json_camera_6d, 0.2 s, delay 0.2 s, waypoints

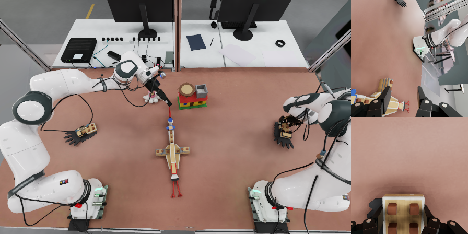R 788 58 1099, 0 45 89, 97 21 -11, 64. L -34 -75 868, 66 74 14, 10 9 -99, 46. Camera 1046, -1 -44 -90
{"right": {"position": [0.788, 0.058, 1.099], "rotation": [0.231, -0.871, 0.434, 0.973, 0.206, -0.105], "gripper": 0.064}, "left": {"position": [-0.034, -0.075, 0.868], "rotation": [0.747, -0.665, 0.012, 0.100, 0.094, -0.991], "gripper": 0.046}}

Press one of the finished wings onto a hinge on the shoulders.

{"right": {"position": [0.680, 0.057, 1.047], "rotation": [-0.038, -0.896, 0.443, 0.999, -0.036, 0.011], "gripper": 0.024}, "left": {"position": [-0.034, -0.075, 0.868], "rotation": [0.749, -0.662, 0.010, 0.096, 0.094, -0.991], "gripper": 0.047}}
